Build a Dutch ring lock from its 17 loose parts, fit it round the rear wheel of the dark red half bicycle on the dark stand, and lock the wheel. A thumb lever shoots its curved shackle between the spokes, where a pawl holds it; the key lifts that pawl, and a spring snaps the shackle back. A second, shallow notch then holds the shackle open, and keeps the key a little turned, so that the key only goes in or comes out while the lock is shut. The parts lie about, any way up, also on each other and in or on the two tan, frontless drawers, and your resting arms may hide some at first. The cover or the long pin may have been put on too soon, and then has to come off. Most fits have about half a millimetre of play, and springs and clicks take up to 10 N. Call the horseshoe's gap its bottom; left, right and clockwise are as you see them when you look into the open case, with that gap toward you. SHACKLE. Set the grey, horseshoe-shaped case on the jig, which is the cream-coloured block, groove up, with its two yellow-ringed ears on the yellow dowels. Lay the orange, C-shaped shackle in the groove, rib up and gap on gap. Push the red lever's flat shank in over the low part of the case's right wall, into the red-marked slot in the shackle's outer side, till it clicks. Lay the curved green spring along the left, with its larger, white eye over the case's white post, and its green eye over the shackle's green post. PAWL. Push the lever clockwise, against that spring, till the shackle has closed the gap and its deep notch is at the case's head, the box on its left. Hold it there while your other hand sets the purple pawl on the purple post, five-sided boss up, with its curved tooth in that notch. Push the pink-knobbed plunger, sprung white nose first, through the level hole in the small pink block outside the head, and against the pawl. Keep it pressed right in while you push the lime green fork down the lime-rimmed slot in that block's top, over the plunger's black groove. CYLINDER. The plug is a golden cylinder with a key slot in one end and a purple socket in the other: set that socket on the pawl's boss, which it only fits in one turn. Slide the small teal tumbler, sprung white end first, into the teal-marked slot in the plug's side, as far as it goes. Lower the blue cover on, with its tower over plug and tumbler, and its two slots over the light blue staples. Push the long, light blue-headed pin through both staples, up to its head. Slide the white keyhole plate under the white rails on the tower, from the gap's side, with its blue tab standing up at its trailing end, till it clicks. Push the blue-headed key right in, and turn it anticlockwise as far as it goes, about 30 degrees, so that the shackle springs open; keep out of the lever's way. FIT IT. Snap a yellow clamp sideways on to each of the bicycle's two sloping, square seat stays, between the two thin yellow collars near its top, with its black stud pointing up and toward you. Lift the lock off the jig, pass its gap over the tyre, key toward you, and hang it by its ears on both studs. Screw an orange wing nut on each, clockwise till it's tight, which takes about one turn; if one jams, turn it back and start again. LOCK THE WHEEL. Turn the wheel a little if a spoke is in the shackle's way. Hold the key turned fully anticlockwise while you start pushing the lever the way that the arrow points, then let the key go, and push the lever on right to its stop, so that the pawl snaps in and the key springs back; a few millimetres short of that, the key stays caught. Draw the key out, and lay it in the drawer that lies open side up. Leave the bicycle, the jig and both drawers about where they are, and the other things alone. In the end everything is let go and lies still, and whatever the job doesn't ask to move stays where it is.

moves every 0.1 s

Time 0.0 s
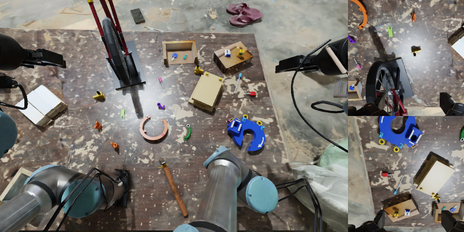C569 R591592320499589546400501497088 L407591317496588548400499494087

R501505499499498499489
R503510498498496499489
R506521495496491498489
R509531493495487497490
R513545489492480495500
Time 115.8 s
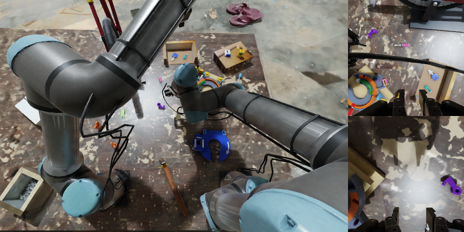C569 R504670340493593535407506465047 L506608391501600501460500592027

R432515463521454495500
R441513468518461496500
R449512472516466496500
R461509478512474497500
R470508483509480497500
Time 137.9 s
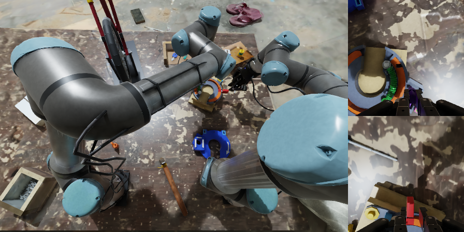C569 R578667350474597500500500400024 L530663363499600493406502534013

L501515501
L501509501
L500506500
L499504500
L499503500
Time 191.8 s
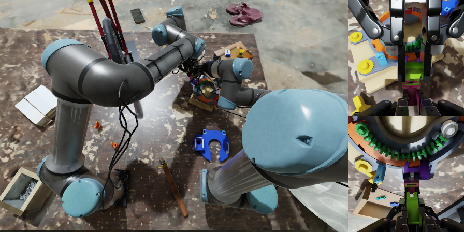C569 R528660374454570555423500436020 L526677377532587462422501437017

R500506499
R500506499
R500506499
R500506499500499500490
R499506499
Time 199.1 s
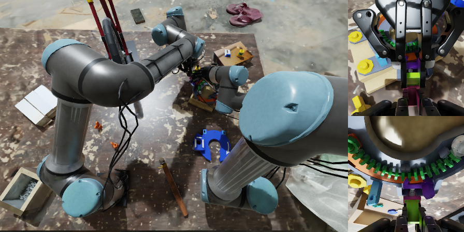C569 R527669374453569555424500435020 L526677377532587462422501437017

R500500499500500500514
R500500499500500500512
R500500499500500500512
R500500499500500500512
R500499501500500500505
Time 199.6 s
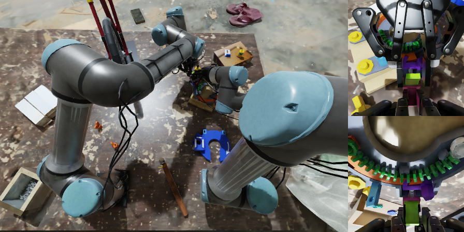C569 R527670374453570555424500435033 L526677377532587462422501437017

hold
hold
hold
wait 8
R502496496 L501499500499500500514
R505492493 L501499500499500500512
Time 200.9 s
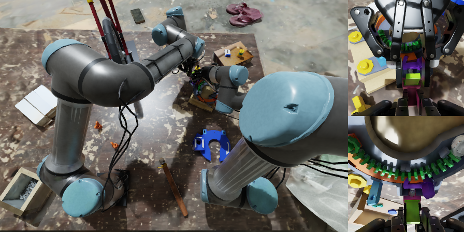C569 R527669374454569555424500435032 L526677377532587462422501437017

R507490490 L501499500499500500512
R508489489 L501500501500500500512
R508489489 L500501502500500500506
R508489490 L499502502
R507490491 L499502501
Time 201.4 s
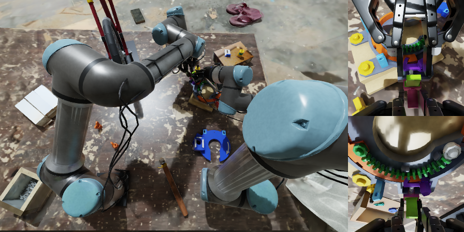C569 R530666371454569555424500435032 L526676377532586461422500437028

R507491491 L499501501
R506491492
R506492493
R505494494
R504494494
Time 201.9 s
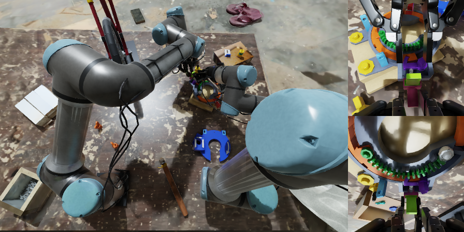C569 R532663369454569555424500435032 L526676377532586461422500437028

R504495495
R503495495
R503496495
R503496496
R503497496
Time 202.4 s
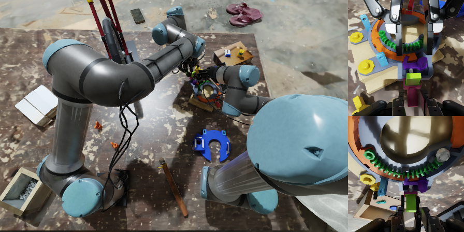C569 R533661368454569555424500435032 L526676377532586461422500437028

R503497496
R502497497
R502498497
R502498497
R502498497
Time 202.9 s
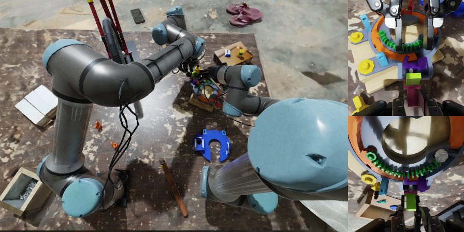C569 R533660367454569555424500435032 L526676377532586461422500437028

R502498497
R502498497
R502498497
R502498497
R502498497
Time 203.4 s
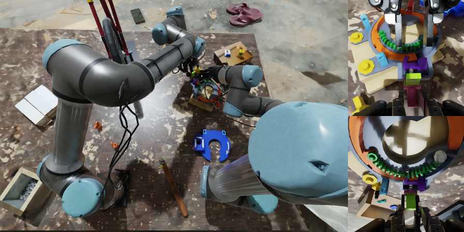C569 R534659366454569555424500435032 L526676377532586461422500437028

R502498497
R501499498
hold
hold
hold
hold
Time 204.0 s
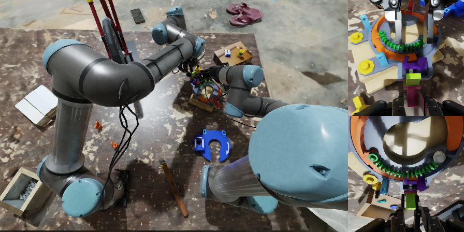C569 R534659366454569555424500435032 L526676377532586461422500437028

R505500503499501500524 L498495502
R509501506498502499524 L495489505
R519501514495505498524 L491478510
R529501522492507497523 L488468515
R542502531487510495509 L487468516
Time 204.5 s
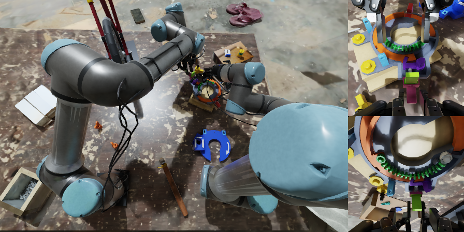C569 R538659368456572554422499437056 L524672378532586461422500437028

R553503539484513494500 L488470515
R566504548480516493500 L491478511
R575504554478518492500 L494486507
R581504559476519491500 L496492504
R585504561475520490500 L497496503
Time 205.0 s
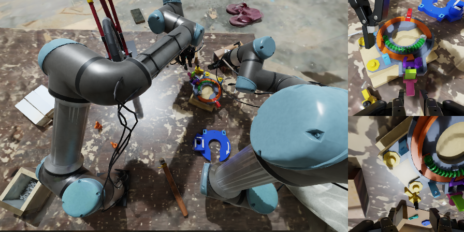C569 R557660383470585544413494451056 L522666381532586461422500437028

R587504562474521490500 L498497502
R588504562474521490500 L498498502
R588504562474521490500 L499498502
R588504562474521490500
R583504558475520490500
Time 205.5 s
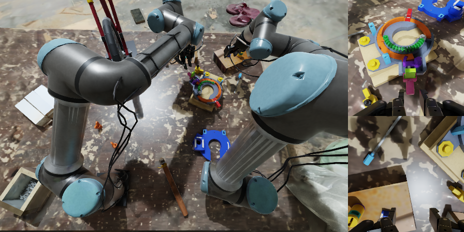C569 R583662402487596523404494473056 L522666381532586461422500437028

R578504555476519491500
R567503547480517492500
R558503541483514493500
R544502531487511495500
R534502523490508496500
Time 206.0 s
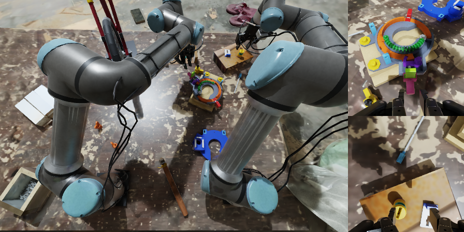C569 R602662417498600505401498489056 L522665382532587461422501437028

R522502515493506497500
R513502509496504498500
R507502505498502499500
R504502503
R502501502
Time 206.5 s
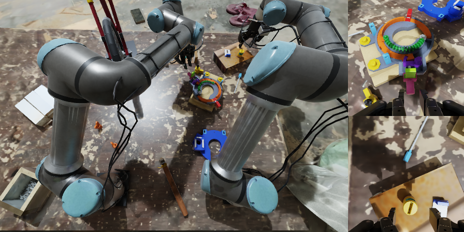C569 R606662419500600500400500493056 L522665382532587461422501437028

R501501501
hold
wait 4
R500506500
R500512500
R500525500500501500500
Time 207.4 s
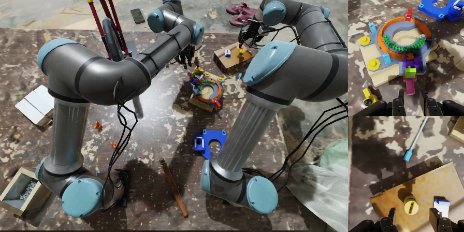C569 R607664420500600500400500493056 L522666382532586461422500437028

R500536500
R500540500
R500541500
R500536500
R500530500
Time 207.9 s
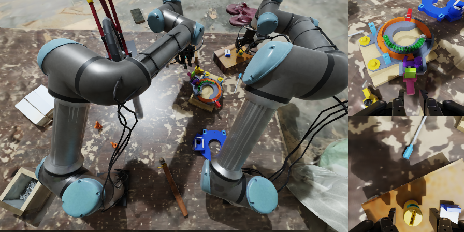C569 R607674420500600500400500494056 L522666382532586461422500437028

R500524500
R500519499
R500513499
R500509499
R500505499
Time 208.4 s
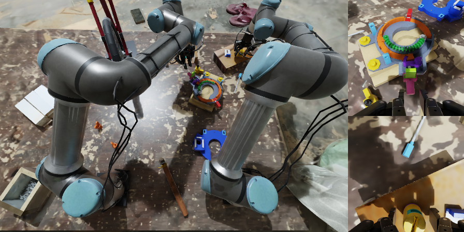C569 R607680420500600500400500494056 L522666382532586461422500437028

R500503499
hold
hold
hold
hold
hold
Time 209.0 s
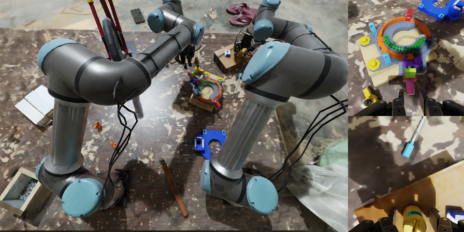C569 R607680420500600500400500494056 L522666382532586461422500437028

R500499501500501500460
R500499501500501500460
R500499501500501500460
R500499501
R499500500500500500460
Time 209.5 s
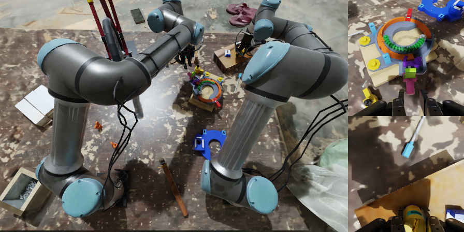C569 R607680420500600500400500495031 L522666382532586461422500437028

R499500500500500500469
R499500500500500500469
R500500500500500500469
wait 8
R500494500 L495497502501499500500
R500487500 L490494505
R499477499500499500490 L478486510501496500500
R498469499 L467478516501494500500
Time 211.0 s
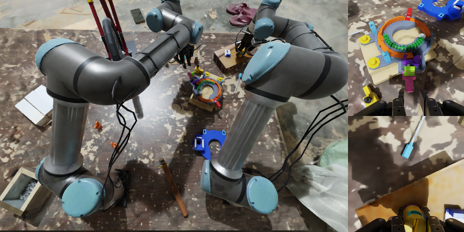C569 R607678420500600500400500495031 L520665383532587462423501436028

R495466497500494500490 L451468522500492500500
R491468494500490500490 L439460528500490500500
R484474489500483500490 L431453532500488500500
R478479485501476500490 L427450535500487500500
R469484478501467500490 L431453532501488500500
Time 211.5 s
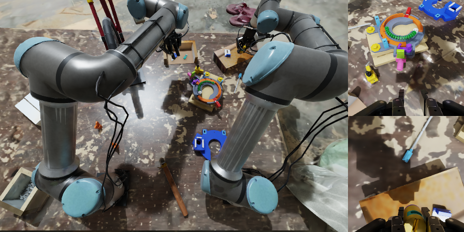C569 R603670417500600500402500482031 L502654390536587465430500429028

R462488472501459500490 L437457529501489500500
R456489468501452500490 L450465523501492500500
R452491465500448500490 L462473518500494500500
R449491463500445500490 L475481512500496500500
R448491462500444500490 L485489507
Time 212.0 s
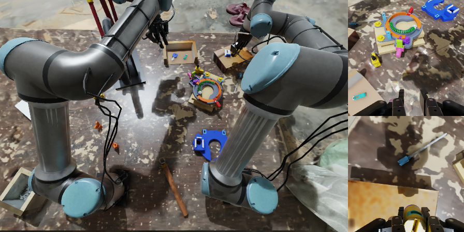C569 R591667408499600500421499438031 L488644397538587469436501423028

R447491461500443500490 L492495504
R447492461501443500490 L496498502
R447492461501442500490 L498499501
R447492461501442500490
R447492461501442500490
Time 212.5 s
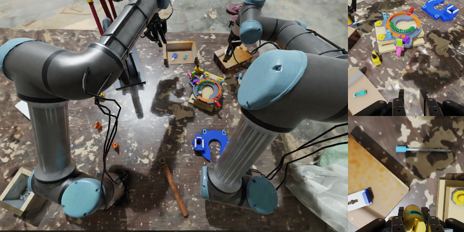C569 R575665396500600500470500405031 L486643397539587469437501423028

R447492461500442500490
R447492461500443500490
R447492461500443500490
R447492461501443500490
R447492461501443500490
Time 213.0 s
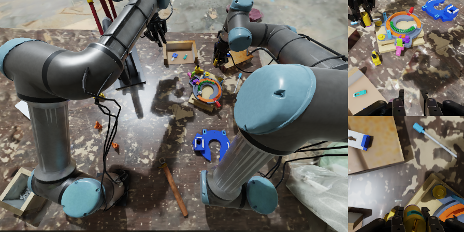C569 R559663384500600500529500404031 L486643397539587469437500423028

R447491461501442500490
R447491461501442500490
R447492461500442500490
R447492461500443500490
R450493463500446500490
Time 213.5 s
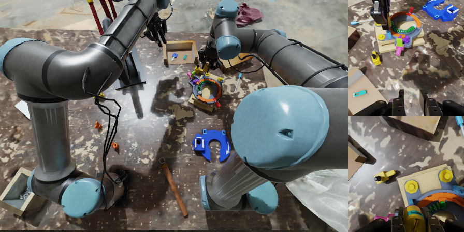C569 R544661372500600500578500438031 L486643397539587469437501423028

R453494466500450500490
R461498471500458500490
R467502475500465500490
R476508482500474500490
R483513487501482500490
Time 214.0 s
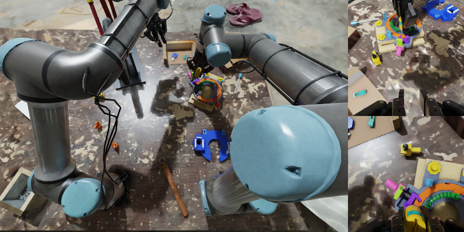C569 R532661364500600499597500476031 L486643398539587469437501423028

R490517492501489500490
R494520496501494500490
R497516498500497500490
R499513499
R500508499
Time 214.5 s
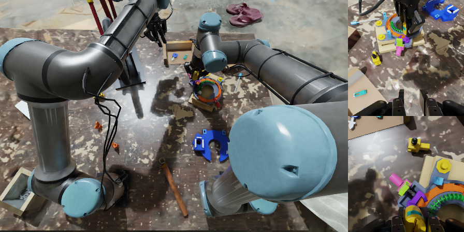C569 R530665363500600500598500482031 L486643398539587469437501423028

R500504499
R500502499
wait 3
R500502500
R500504500
R500505500
R500506500
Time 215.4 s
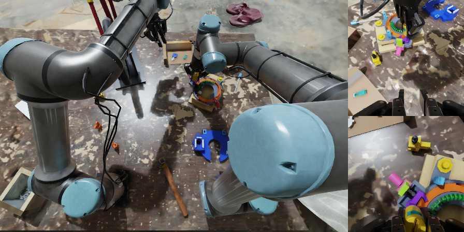C569 R531667362500600500599500483031 L486643397539587469437501423028

R500506500
R500505501
R500505501
R500504501
R500504500
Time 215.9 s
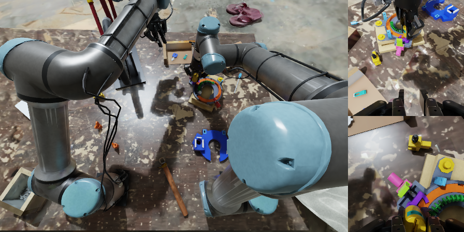C569 R531668363500600500599500483031 L486643397539587469437501423028

R500504500
R500503500
R500503500
R500503500
R500503500
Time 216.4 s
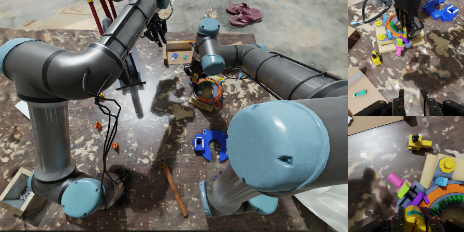C569 R531670362500600500599500483031 L486643397539587469437501423028

R500503500
R500503500
R500503500
R500504500
R500504500
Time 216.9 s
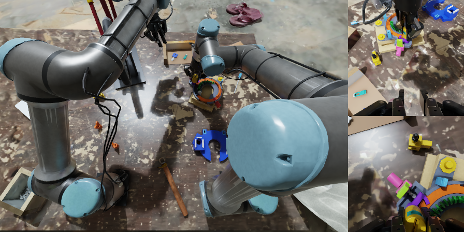C569 R530670363500600500599500483031 L486643397539587469437501423028

R500503500
R500503500
R500502499
R500502499
R500502499
R501502499
R501502499
R501502499
R501502499
R500502499
R500502499
R501502499
R501502499
R501502499
R501502499
R501502499500497500490
R502502499500495500490
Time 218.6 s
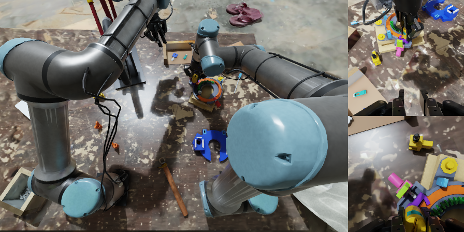C569 R530670363500600500599500484031 L486643397539587469437501423028

R502501499500498500490
R502501498500501500490
R501501498499505500490
R501501497499507500490
R500501498499506500490
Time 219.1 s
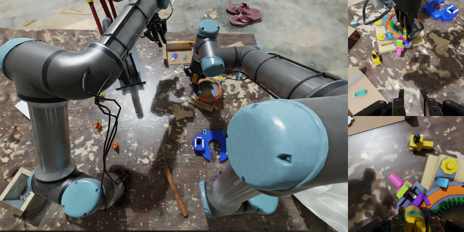C569 R530671363499600501599501483031 L486643397539587469437501423028

R500501498499504500490
R500501498499500500490
R499501499499496500490
R500501499499494500490
R500501500500493500490
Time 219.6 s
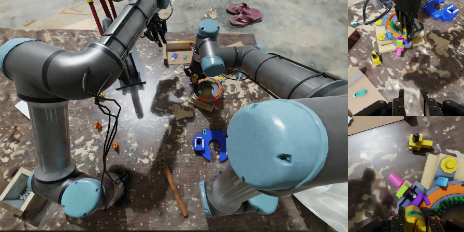C569 R530671363499600500599501483031 L486643397539587469437501423028

R500501501500496500490
R500501501500499500490
R501501501500503500490
R501501501500507500490
R502501500500507500490
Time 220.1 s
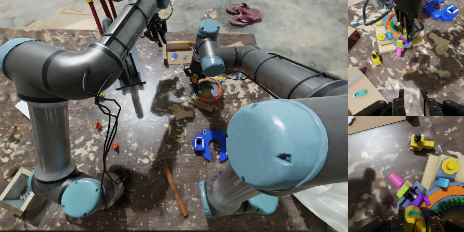C569 R530671363499600501599501484031 L486643397539587469437501423028

R502501500500506500490
R501501499500502500490
R501501499499499500490
hold
hold
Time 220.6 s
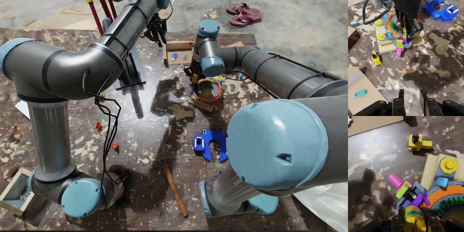C569 R530671363499600501598501482031 L486643397539587469437501423028

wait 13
R500503499
R500504499
R500505499
R500505499
R500506499
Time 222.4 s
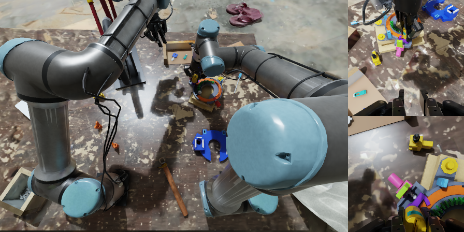C569 R530671363499600501599501483031 L486643397539587469437501423028

R500506499
R500507499
R500507499
R500508498
R500509498
R500509498
R500510498
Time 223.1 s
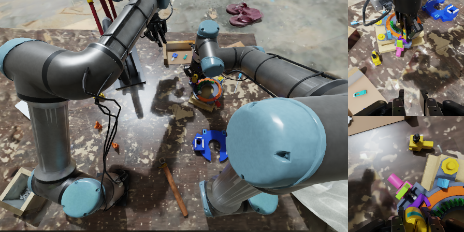C569 R530671363499600501599501483031 L486643397539587469437501423028

R500510498
R500500500500500500490
hold
R500499500
R500498499
R500497499
R500492500
R500492500499502500490
R499493502499503499490
R499495502499503499490
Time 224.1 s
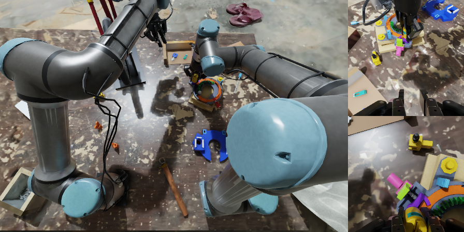C569 R530671363500600500598500482031 L486643397539587469437501423028

R500498502
R500500501
R501502500
R500502500
R499502500
R499503501
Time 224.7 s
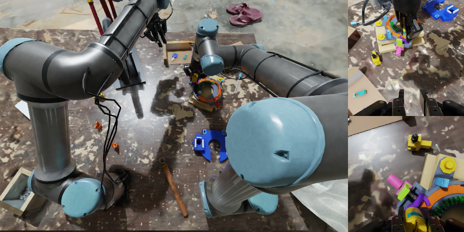C569 R530671363500600500598500481031 L486643397539587469437501423028

R499504501
R500504501
R501504501
R501505499
R501505498
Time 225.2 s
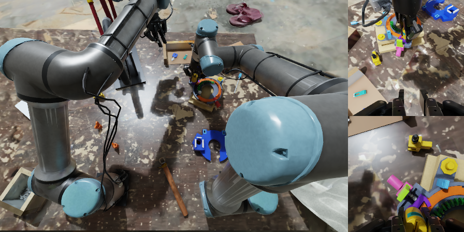C569 R530671364500600500598500481031 L486643397539587469437501423028

R501505498
R500505498
R499506497
R499506497
R499506498
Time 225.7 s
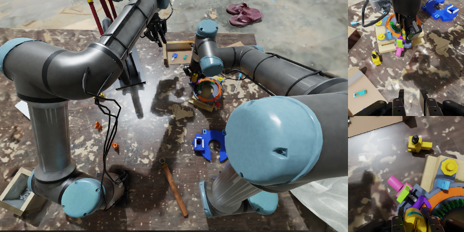C569 R530672364500600501598500481031 L486643397539587469437501423028

R499506498
R499506498
R499507497
R500507496
R500508496
R500508495
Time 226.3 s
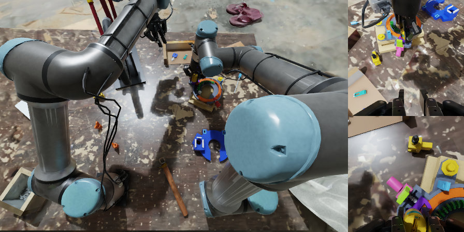C569 R530672364501600501598500481031 L486643397539587469437501423028

R500508495
R499507495
R499506495
R499506495
R499505496
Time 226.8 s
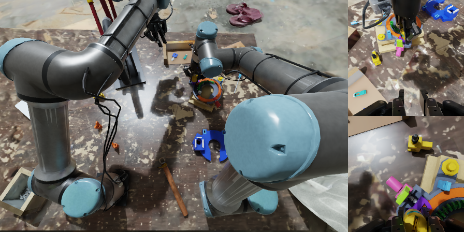C569 R530673364501600501598500481031 L486643397539587469437501423028

R499504496
R499504496
R499504496
R499504496
R499504496
R499504496
R499503496
R499503496
R499503497
R499503497
R499503496
R498503495
R497503494498499501490
R497503494
R498504494
R499505494
R499505494
R499505493
